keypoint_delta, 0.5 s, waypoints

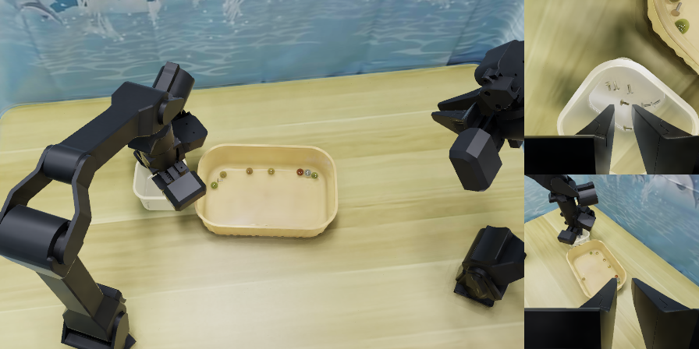R 215 561 386, -65 61 46, 57 -1 82, 13. L -180 878 471, -6 99 9, 61 11 -78, 15. Camera 935, -1 88 47, 100 1 0

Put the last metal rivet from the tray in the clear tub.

R495501504499505495505505502 L503466497498499504503500497
